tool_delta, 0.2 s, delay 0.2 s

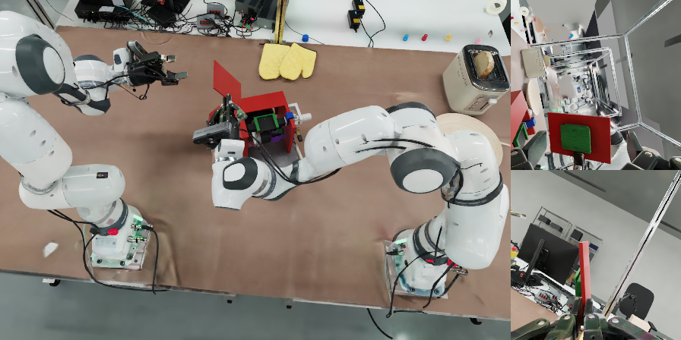R -77 771 629, -2 -12 99, 86 -51 -4, 4. L -232 754 745, 97 -23 -1, -23 -96 -16, 85. Camera 1110, 1 90 44, 100 -1 0

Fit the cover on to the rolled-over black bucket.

R461549450510500464496 L499492497500495496501
